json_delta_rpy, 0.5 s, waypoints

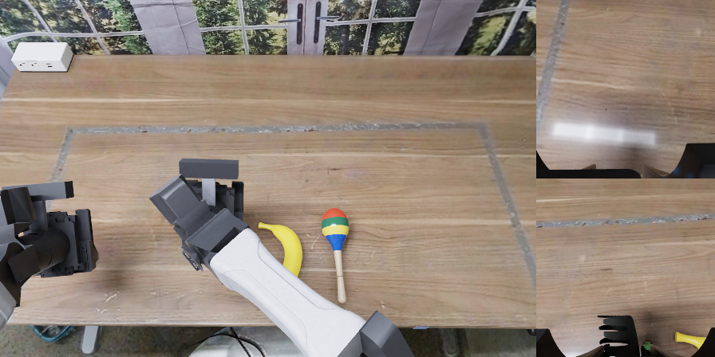R 461 84 85, 73 -2 -68, -6 -100 -3, 48. L 382 327 103, 54 3 -84, 6 -100 0, 50. Camera 151 -4 765, 50 -1 -87, -4 -100 -1

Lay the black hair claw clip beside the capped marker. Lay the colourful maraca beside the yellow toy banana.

{"right": {"position": {"x": -45.0, "y": 50.9, "z": -54.5}, "rotation": {"roll": -1.6, "pitch": 4.4, "yaw": 3.6}, "grip": 0.08}, "left": {"position": {"x": 0.1, "y": -0.5, "z": 8.9}, "rotation": {"roll": 0.1, "pitch": -2.1, "yaw": -3.7}}}
